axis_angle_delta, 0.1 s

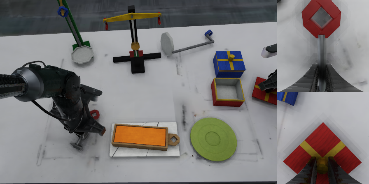R 335 -384 36, 17 5 -98, 28 -96 0, 14. L 220 195 22, -16 7 -98, -42 -91 1, 10. Camera 17 -2 569, 52 5 -85, -2 -100 -7

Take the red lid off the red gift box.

right position: -0.2 0.1 -0.7; rotation: 0.16 0.78 0.60 0.9; gripper: 0.0
left position: -0.4 0.1 -0.7; rotation: 0.23 0.84 -0.49 0.8; gripper: 0.0
